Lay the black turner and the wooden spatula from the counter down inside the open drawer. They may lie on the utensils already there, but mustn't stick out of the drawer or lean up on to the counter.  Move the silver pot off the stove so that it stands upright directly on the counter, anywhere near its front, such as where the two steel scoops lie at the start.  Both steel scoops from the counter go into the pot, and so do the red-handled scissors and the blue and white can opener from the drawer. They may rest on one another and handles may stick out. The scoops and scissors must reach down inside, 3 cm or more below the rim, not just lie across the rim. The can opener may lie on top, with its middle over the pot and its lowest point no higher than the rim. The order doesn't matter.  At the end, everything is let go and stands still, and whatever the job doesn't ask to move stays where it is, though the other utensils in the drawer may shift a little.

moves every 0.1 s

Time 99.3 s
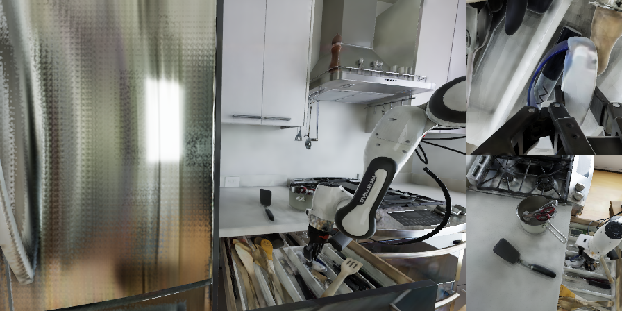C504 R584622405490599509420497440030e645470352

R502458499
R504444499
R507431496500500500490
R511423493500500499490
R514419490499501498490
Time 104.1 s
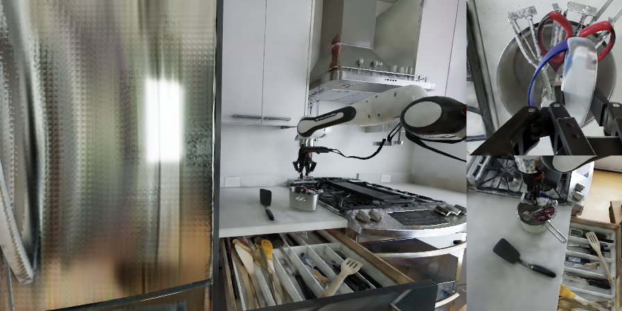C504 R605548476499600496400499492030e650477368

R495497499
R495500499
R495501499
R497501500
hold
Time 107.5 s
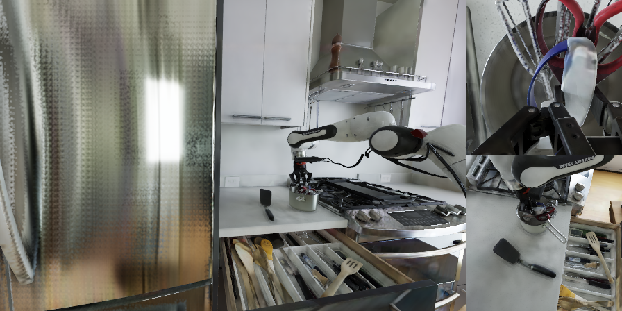C504 R604566479505596474400504493034e645495386

R495501501500499505513
R496501502500499504506
R499501502500499503500
hold
hold
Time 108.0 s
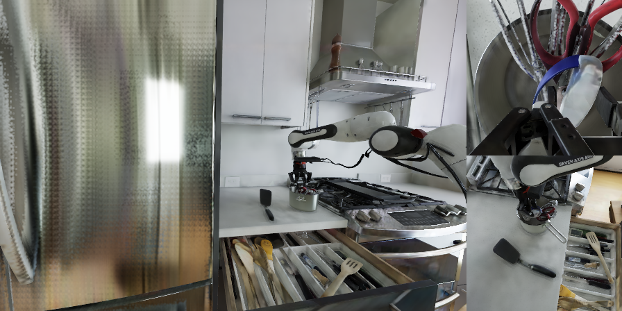C504 R603565479502597474400500492043e645495386

hold
hold
hold
hold
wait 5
R500492500505500500500
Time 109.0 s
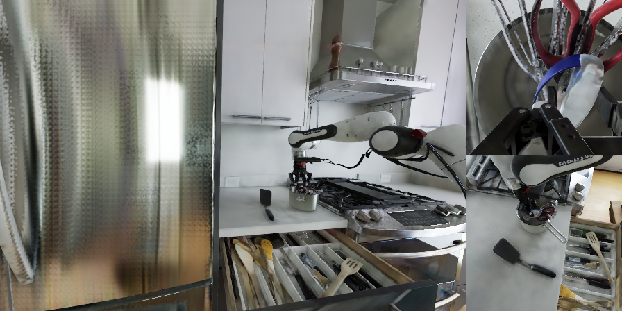C504 R603566480502597474400500492043e645494385

R500484500510500500500
R498472497517500500500
R497462491521500500500
R488465479521501499500
R479474468518502498500
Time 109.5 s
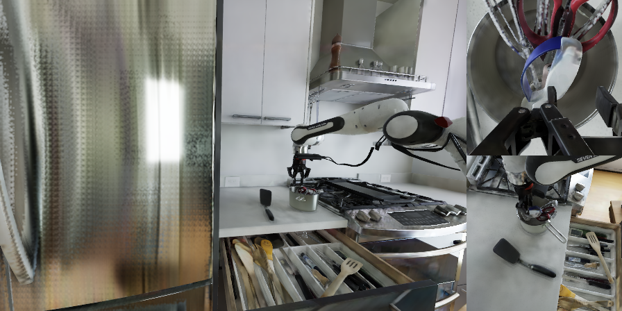C504 R598558482497600495400496491043e647484376

R477485466514503497500
R473498466510504496506
R472506469507505496506
R470510472505505497500
R480507480504504497500
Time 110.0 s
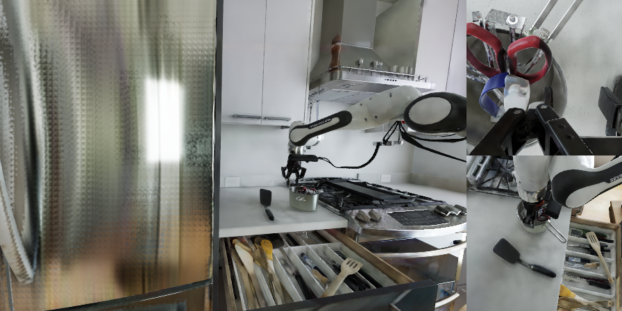C504 R585558471497600505400498493050e646476365

R478506482504504497500
R476505482504505497500
R469505479505505498500
R476503483504505498500
R475503482504504498506
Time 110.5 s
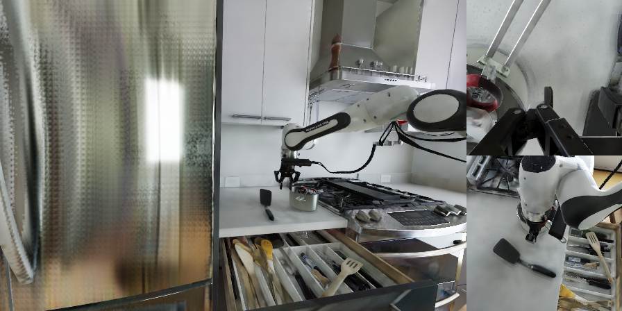C504 R573562464498600507400498496050e643475362

R474503482504505498506
R469504480505505498500
R477502485504504498500
R476503485504504498500
R477503488504504498500
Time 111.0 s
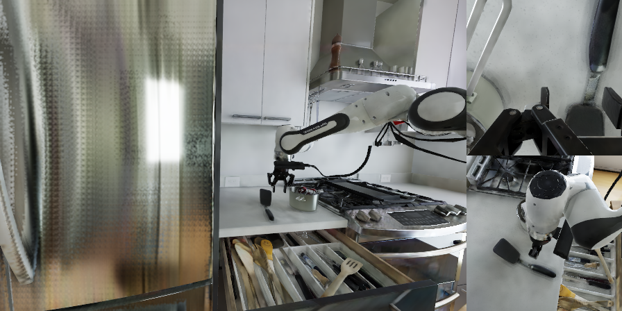C504 R563564456498600509400498499056e641475361

R477504489504504498500
R478505490504504498500
R481505493504504498500
R484504496503504498504
R487503498503503498500
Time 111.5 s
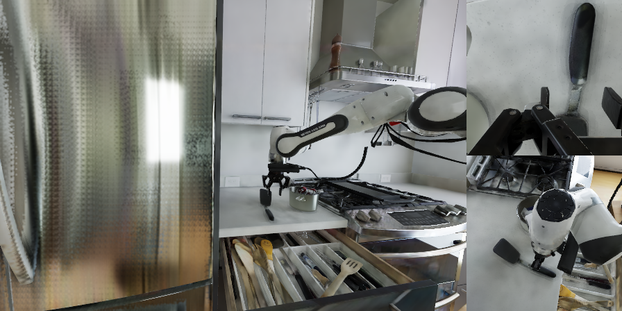C504 R555566451499599511400499501058e638476360

R489502500503503498500
R490501501503503499500
R490500501503503499500
R489500501503503499500
R490500501503503499500
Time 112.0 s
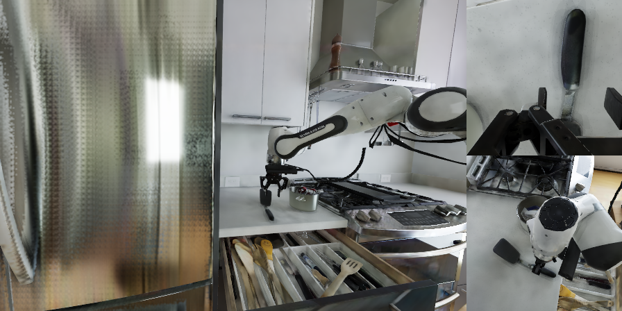C504 R552567450499599512400499502060e637476360

R492500502503502498500
R494499503503502498500
R496499505502502499500
R497498505502502499500
R497498506502502499500
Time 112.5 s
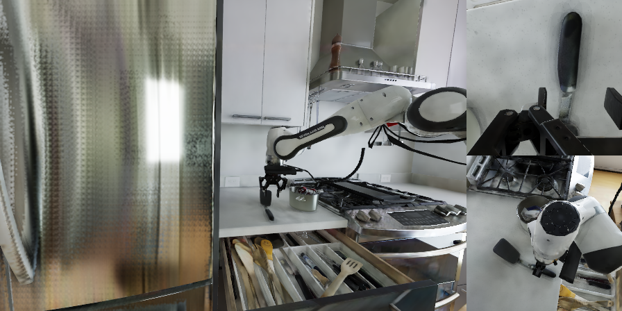C504 R551567449499599512400499502060e637476360

R497498506502502499500
R497498505502502499500
R496498504
R497499502
hold
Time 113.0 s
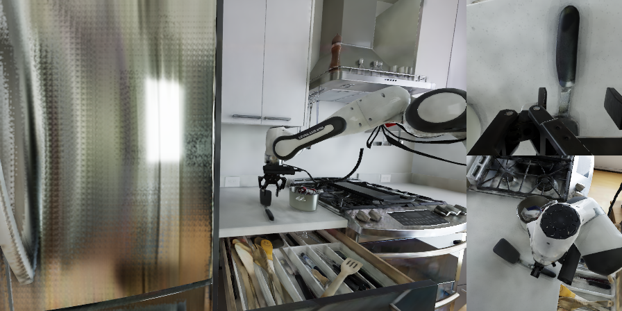C504 R551567450500599514400500504060e636477360

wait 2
R502500499
R502499499
R502499499
R502499499
R502500499
hold
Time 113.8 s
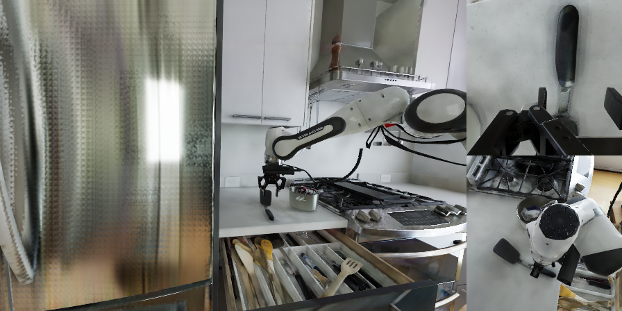C504 R550567450500599514400500504060e636477361

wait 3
R500511504499500500500
R500524509497499500500
R500537514496499500500
R500546519495499501500
R498546521495498502500
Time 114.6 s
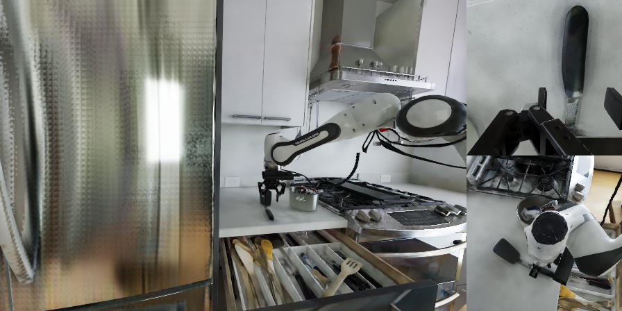C504 R552576452503599510400502505060e634480365

R496544520496497502500
R494541516497497503500
R493534512499497503500
R494528509500498503500
R495516507500498503500
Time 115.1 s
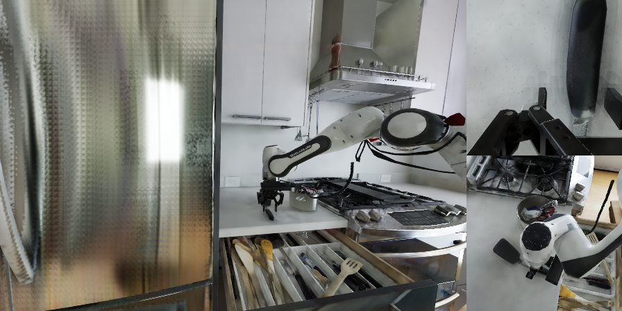C504 R551590455503600506400503504060e631486371

R496508506501498503500
R497502506501498503500
R497500505501498503500
R498500505501498502500
R498500505501498502500
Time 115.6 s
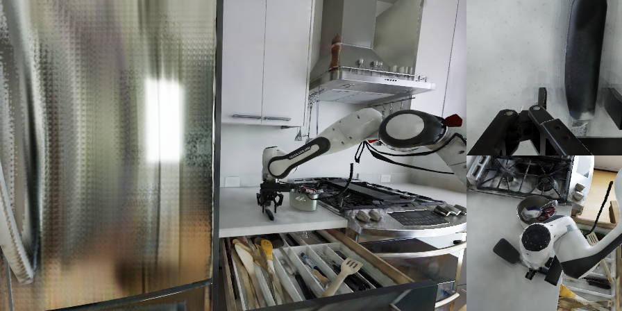C504 R551591456502600507400502504060e631487372

R499501504500498502460
R499502502500498502460
R499502500499499501460
R499502498499500501460
R499502497499500501464
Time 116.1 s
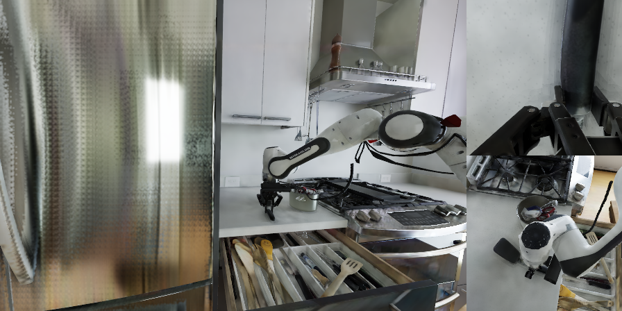C504 R551591457501600508400500502030e631487372

R499501498499500501470
R500487497499500500470
R500473497499500500470
R500453492
R502435486498500499490
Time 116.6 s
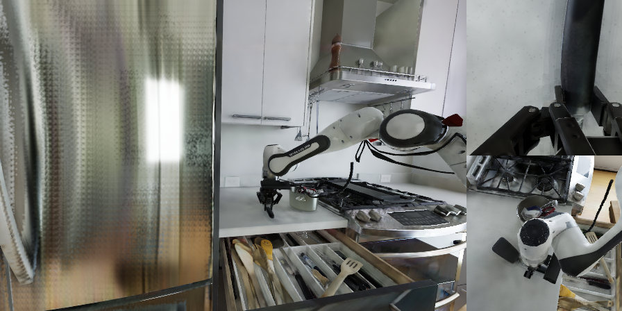C504 R550587457499600507400499502030e631486371

R503433481497500499490
R503439478496500499490
R503460482497500499490
R504478488
R504491492
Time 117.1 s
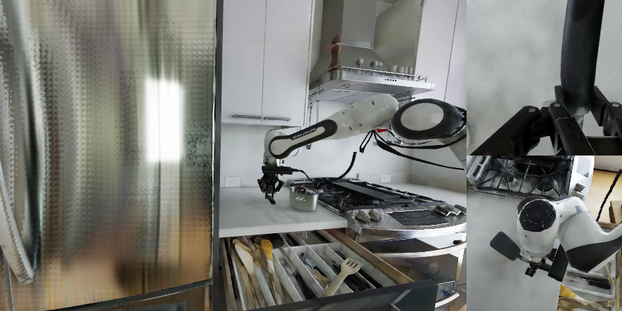C504 R549570453498600505400498502030e634481366

R504496494
R504496495
R504496495
R503495496
R502495497
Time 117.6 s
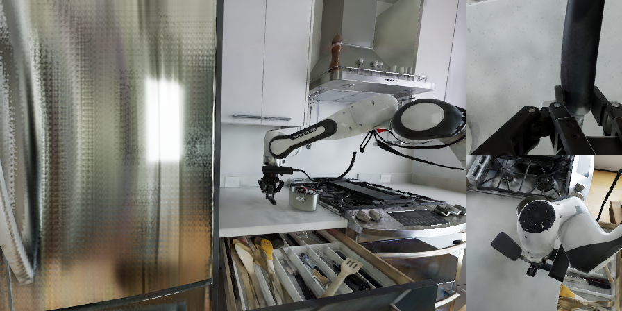C504 R550571452499600503400499502030e634481366

R501495499
R501495500
R501497501
hold
hold
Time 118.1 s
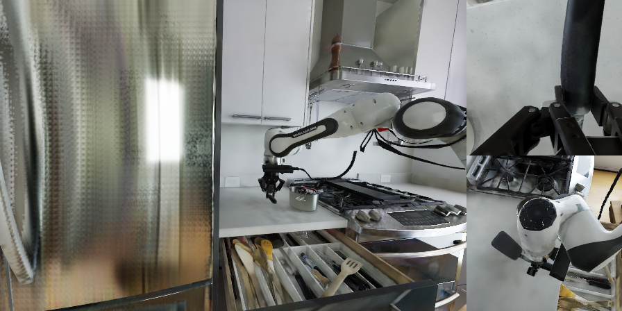C504 R550569451499600503400499502030e634480365

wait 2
R500501495e500499498
R499502480498498499490e502493491
R500503456496496499490e506485480
R503504430493494499490e512476466
R508505405491492500490e519468452
R518506387490491500490e527463440
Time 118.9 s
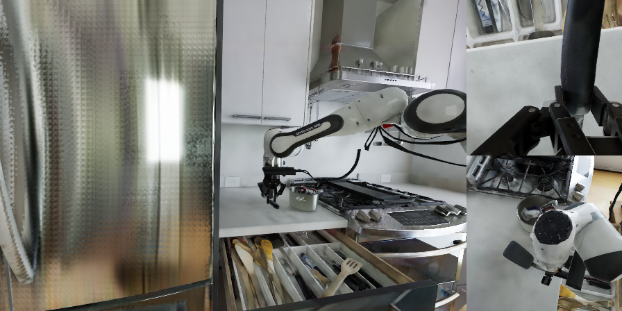C504 R548571433501600495400500496030e636476359

R531509378489491499490e535461433
R543513377490491499490e542464429
R553516383490492500490e547468430
R557518395491494501490e550474434
R556518412493496502490e549481441
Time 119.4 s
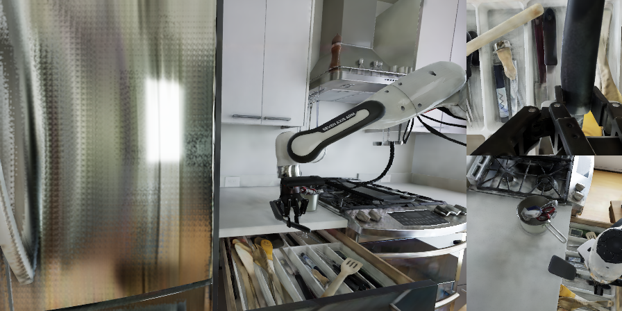C504 R561576389507598479401504485030e647466339

R548517432495498503490e543486451
R535513454498499504490e533491463
R520508475500499504490e523495476
R509504489501500505490
R502502496501500505490
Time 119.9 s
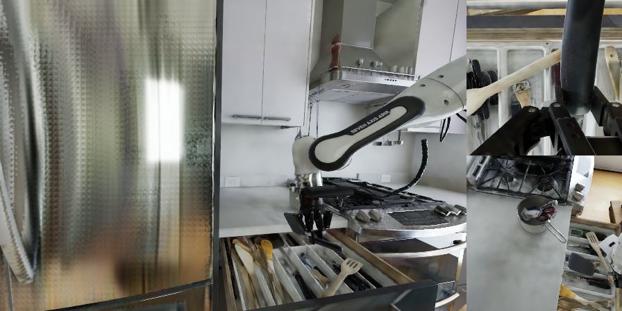C504 R572579375508597476401504483030e656463328

R499502499500500504490
R498502500500500504490
R497502500500500504490
R498501500500500503490
hold
